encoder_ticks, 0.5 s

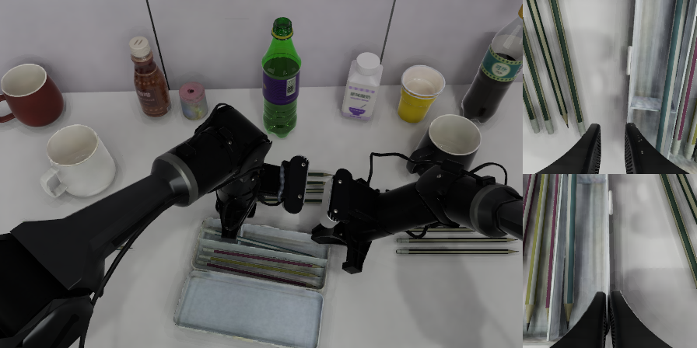R joints 14 110 -58 60 41 -112, 339 -82 29, 12 65 -75, 98 -19 -1, 2. L joints -40 119 -100 11 68 53, 368 41 66, 18 3 -98, -97 16 -17, 15. Camera 5 1 713, 55 1 -84, 0 -100 -1
2203,3294,1382,2734,2510,779,2,1598,3404,907,2173,2823,2655,15

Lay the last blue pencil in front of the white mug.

2203,3294,1382,2734,2510,779,0,1560,3353,1007,2241,2823,2630,14
